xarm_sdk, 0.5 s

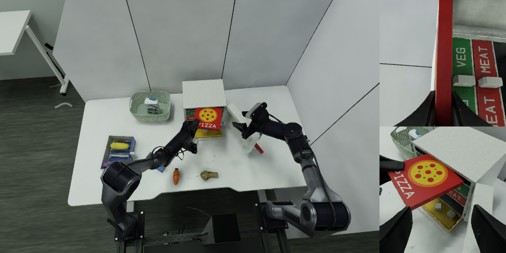R 336 -184 279, 61 60 -51, 70 -72 0, 59. L 377 -15 198, 73 -67 -8, -11 0 -99, 12. Camera -99 32 1038, 48 -1 -88, -7 -100 -2
right.set_servo_cartesian([335.5, -184.2, 278.9, -179.5, -59.1, 43.8])
right.set_gripper_position(505)
left.set_servo_cartesian([376.6, -14.7, 197.6, -94.7, -4.3, -132.3])
left.set_gripper_position(101)

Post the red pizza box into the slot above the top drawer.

right.set_servo_cartesian([335.4, -184.1, 279.0, -179.5, -59.1, 43.8])
right.set_gripper_position(509)
left.set_servo_cartesian([403.1, -16.6, 193.5, -91.9, -1.8, -125.4])
left.set_gripper_position(0)
